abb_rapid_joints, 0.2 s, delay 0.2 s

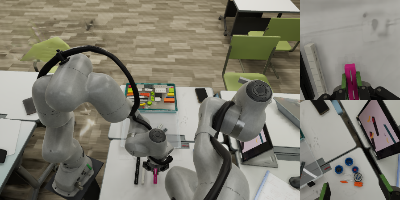R joints -2 -64 -8 -161 -3 126 -5, 345 -353 395, 47 3 -88, 1 -100 -2, 87. L joints -59 9 -11 -153 5 162 -94, 132 -89 37, 0 0 -100, 34 -94 0, 18. Camera -315 -249 1109, 62 27 -74, 39 -92 0
T_ROB_R: MoveAbsJ [-1.7,-63.8,-8.0,-161.2,-2.7,125.7,-5.4], vmax, fine, tool0;
T_ROB_R: g_MoveTo 87.5;
T_ROB_L: MoveAbsJ [-59.2,9.4,-11.2,-152.9,5.5,161.8,-94.1], vmax, fine, tool0;
T_ROB_L: g_MoveTo 17.6;

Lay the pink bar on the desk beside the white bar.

T_ROB_L: MoveAbsJ [-60.6,14.1,-8.9,-152.0,9.0,165.7,-96.9], vmax, fine, tool0;
T_ROB_L: g_MoveTo 0.0;
